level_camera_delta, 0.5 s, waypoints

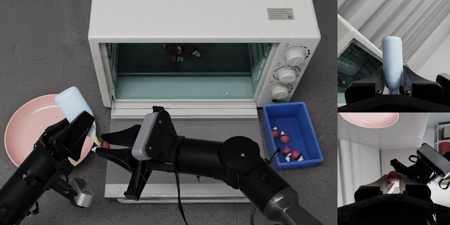R -95 671 306, -94 25 24, -26 -3 -97, 20. L -131 629 337, 62 -30 72, 42 -66 -63, 25. Camera 894, 1 87 48, 100 -1 0

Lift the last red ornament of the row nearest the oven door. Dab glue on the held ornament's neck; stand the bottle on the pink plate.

R501502501500500500494 L500499506499501501495
